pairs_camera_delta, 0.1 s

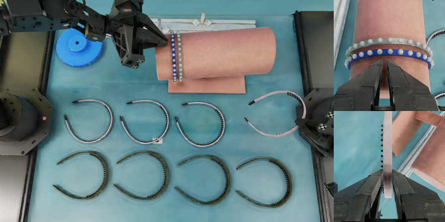R 322 33 546, -52 -33 79, -61 -50 -61, 8. L -8 -165 542, 86 9 51, 5 96 -26, 0. Camera 690, -2 -26 -96

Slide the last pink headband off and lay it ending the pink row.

R: position x=-3 y=+19 z=+15 rotation rx=+3.1 ry=-8.1 rz=+5.8 grip=-8 | L: position x=-3 y=+4 z=+11 rotation rx=-0.5 ry=-1.4 rz=+0.5
